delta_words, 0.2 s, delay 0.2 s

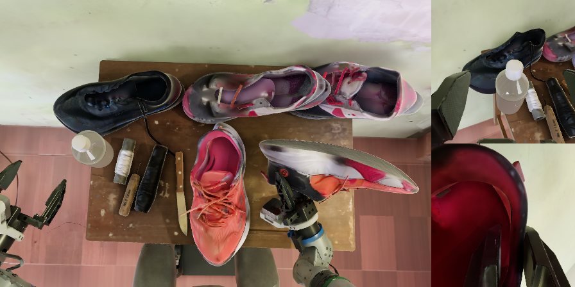R 141 749 78, -42 -34 85, -71 -46 -53, 15. L -281 666 66, 38 29 88, 92 -7 -38, 82. Camera 880, 2 98 18, 100 -2 0

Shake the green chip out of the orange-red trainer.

R left 1 near 1 tipaway 0 close 15 L right 0
